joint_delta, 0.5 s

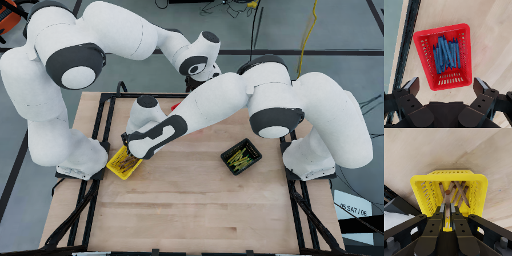R joints -4 45 -1 -96 42 157 45, 22 283 81, -23 37 -90, -64 -75 -15, 7. L joints 21 20 12 -119 -5 124 -32, 263 18 141, -13 22 -97, -93 -36 4, 85. Camera -312 4 1016, 44 1 -90, 1 -100 -1

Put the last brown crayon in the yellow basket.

R490544525538515527478493 L500500500500500500500501
